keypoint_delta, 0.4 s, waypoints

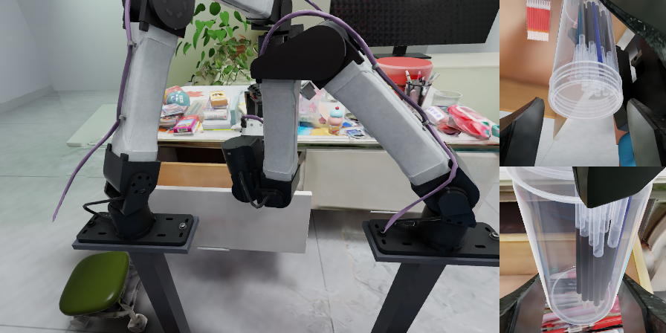R 8 362 593, 15 5 99, 99 -1 -15, 51. L 7 256 601, -1 100 -2, 27 -2 -96, 63. Camera 819, -2 54 84, 100 4 0

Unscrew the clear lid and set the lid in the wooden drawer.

R500500500516500497485501502 L501507500496501522508499482
